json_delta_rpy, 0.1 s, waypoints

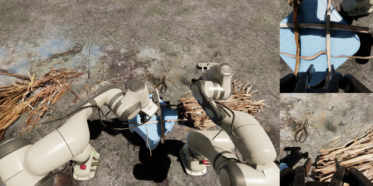R 383 -410 344, 40 -4 -91, -6 -100 1, 56. L 158 -27 347, 0 -12 -99, -100 -4 0, 42. Camera -192 13 1213, 51 -2 -86, -4 -100 1

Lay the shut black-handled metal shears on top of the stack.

{"right": {"position": {"x": 44.7, "y": 43.7, "z": -63.9}, "rotation": {"roll": 0.8, "pitch": 7.3, "yaw": -3.6}, "grip": 0.33}, "left": {"position": {"x": 64.6, "y": 60.4, "z": 10.7}, "rotation": {"roll": -5.2, "pitch": 0.0, "yaw": -7.2}, "grip": 1.00}}
